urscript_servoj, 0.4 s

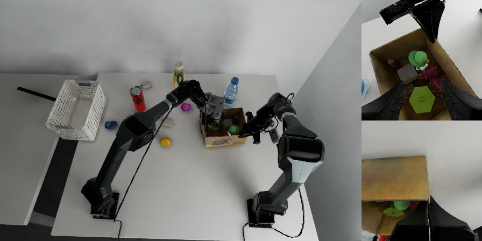R joints -8 101 -65 28 68 63, 287 -244 92, -8 42 -90, -99 -12 3, 3. L joints -40 137 -126 -38 68 80, 346 -140 121, -13 -62 -77, -94 31 -10, 59. Camera -167 -8 939, 52 3 -85, 5 -100 -1
servoj([-0.1428, 1.7649, -1.1272, 0.4814, 1.1793, 1.1036]) # right
rq_move(246) # right
servoj([-0.6980, 2.3839, -2.1915, -0.6634, 1.1834, 1.3959]) # left
rq_move(95) # left

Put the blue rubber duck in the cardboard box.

servoj([-0.1444, 1.7649, -1.1274, 0.4825, 1.1903, 1.1054]) # right
rq_move(255) # right
servoj([-0.5880, 2.2390, -2.0203, -0.5608, 1.2557, 1.3682]) # left
rq_move(96) # left
